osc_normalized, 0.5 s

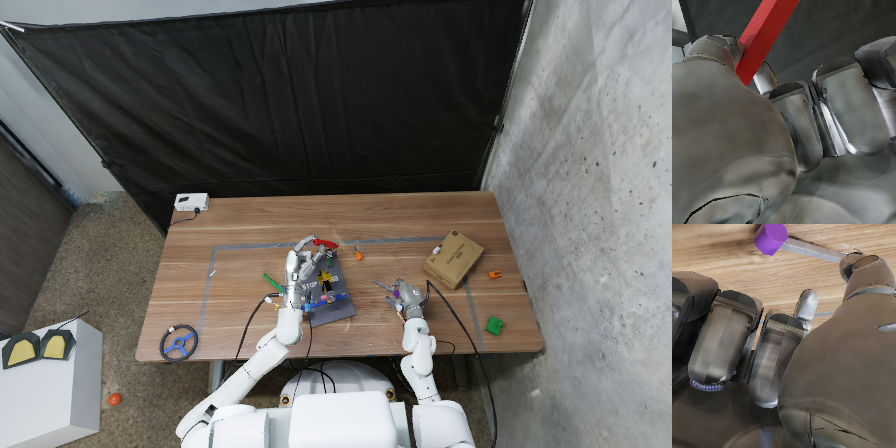R 488 -204 74, 33 35 -88, -81 59 -7, 28, tips -42 -145 231, -39 -181 233, -13 -144 130, 6 -146 130, 25 -150 123. L 536 41 375, 50 -83 25, 87 48 -15, 13, tips -33 151 233, -33 171 232, -12 143 138, 9 144 134, 28 149 125. Camera -86 2 1391, 56 -1 -83, -4 -100 -2

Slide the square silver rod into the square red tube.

[-0.004, -0.053, -0.076, -0.008, 0.077, 0.000, 0.35, 0.000, 0.000, 0.000, 0.000, 0.000, 0.000, 0.000, 0.000, 0.000, 0.000, 0.000, 0.000, 0.000, 0.000, 0.000, 0.000, 0.000, 0.000, 0.000, 0.000, 0.000, 1.00, 0.000, 0.000, 0.000, 0.000, 0.000, 0.000, 0.000, 0.000, 0.000, 0.000, 0.000, 0.000, 0.000, 0.000, 0.000]
